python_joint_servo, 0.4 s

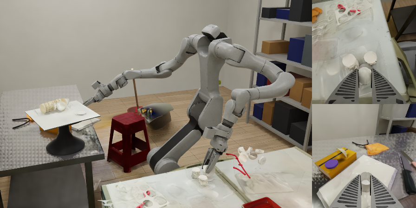R joints -69 -40 -9 -80 53 -34 -22, 719 -506 113, 79 -25 -56, -30 -95 1, 25. L joints 150 34 -47 -141 -47 62 -2, 244 468 57, 44 6 -89, -8 -99 -11, 36. Camera 956 1687 911, -32 -88 -34, -94 34 0
right.servo_j([-1.201, -0.706, -0.162, -1.392, 0.927, -0.590, -0.383])
right.gripper.move(0.025)
left.servo_j([2.623, 0.599, -0.814, -2.456, -0.824, 1.084, -0.036])
left.gripper.move(0.036)

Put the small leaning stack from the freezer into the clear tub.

right.gripper.move(0.027)
left.servo_j([2.589, 0.633, -0.747, -2.404, -0.798, 1.068, -0.008])
left.gripper.move(0.026)
